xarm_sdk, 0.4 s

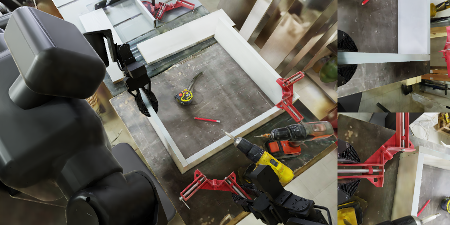R 276 -377 159, -4 47 -88, 100 1 -4, 29. L 251 33 103, -12 -72 -69, -99 16 0, 19. Camera 52 -307 950, 27 32 -91, 77 -64 0
right.set_servo_cartesian([276.3, -376.8, 158.6, -177.5, -27.8, 89.6])
right.set_gripper_position(232)
left.set_servo_cartesian([250.8, 33.0, 103.5, -179.9, -46.6, -99.3])
left.set_gripper_position(150)

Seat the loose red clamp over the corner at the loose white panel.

right.set_servo_cartesian([272.3, -349.2, 167.7, -175.9, -26.3, 86.2])
right.set_gripper_position(0)
left.set_servo_cartesian([249.7, 31.9, 101.5, -180.3, -46.5, -98.9])
left.set_gripper_position(0)
